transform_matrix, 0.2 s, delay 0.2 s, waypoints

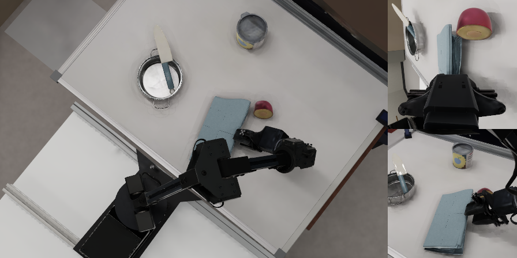R 237 -81 41, -19 76 -61, 14 -60 -79, 23. Camera 17 -121 1387, 13 10 -99, 61 -79 0
matrix: 0.970 0.143 -0.194 0.237 0.241 -0.598 0.765 -0.081 -0.007 -0.789 -0.615 0.041; gripper: 0.023

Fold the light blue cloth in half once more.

matrix: 0.970 0.178 -0.168 0.247 0.245 -0.718 0.652 -0.107 -0.005 -0.673 -0.739 0.078; gripper: 0.025
